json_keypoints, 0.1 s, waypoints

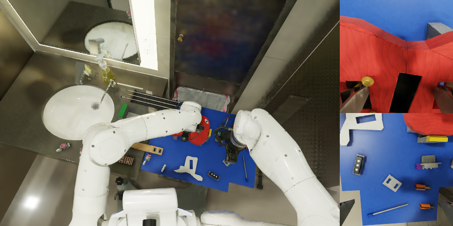R 306 -301 221, 9 -2 -100, 96 -27 9, 85. L 455 -152 89, 26 -9 -96, 30 96 -1, 67. Camera 40 -39 1083, 44 -2 -90, -2 -100 1
{"right": {"points": [295.5, -298.7, 340.8, 255.5, -287.2, 216.6, 356.2, -315.7, 225.9]}, "left": {"points": [423.7, -142.0, 204.8, 468.0, -110.7, 89.2, 442.1, -194.2, 89.7]}}

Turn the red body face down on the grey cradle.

{"right": {"points": [294.9, -298.5, 340.7, 254.7, -287.1, 216.6, 355.4, -315.6, 225.8]}, "left": {"points": [423.1, -142.0, 232.0, 461.4, -129.9, 116.5, 447.7, -174.5, 116.7]}}
